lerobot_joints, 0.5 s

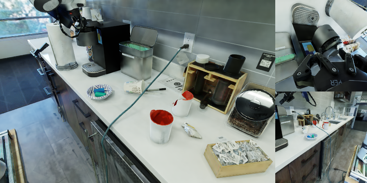R joints 3 1 29 -113 40 155 -15, 599 401 355, 43 61 -67, -40 79 46, 61. Camera 247 -599 512, 53 66 -54, 78 -62 1
{"j1.pos": 3.5, "j2.pos": 0.7, "j3.pos": 28.8, "j4.pos": -112.8, "j5.pos": 39.6, "j6.pos": 155.2, "j7.pos": -14.7, "grip.pos": 70}

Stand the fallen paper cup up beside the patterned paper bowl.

{"j1.pos": 0.2, "j2.pos": 0.0, "j3.pos": 25.0, "j4.pos": -109.2, "j5.pos": 25.4, "j6.pos": 137.5, "j7.pos": -29.4, "grip.pos": 72}
